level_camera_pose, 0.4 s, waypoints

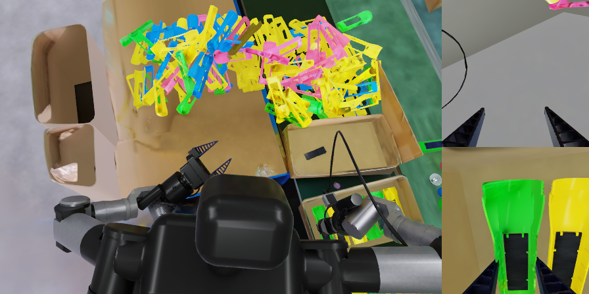R 392 1196 95, -11 99 2, 97 10 23, 42. L 15 969 314, 77 -32 56, -61 -11 78, 69. Camera 1231, 1 95 32, 100 -1 0
R598799274489599502597510523042 L504742328577468556439489578069

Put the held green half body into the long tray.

R598800274489599502597510523032 L504742328577468555439489578070
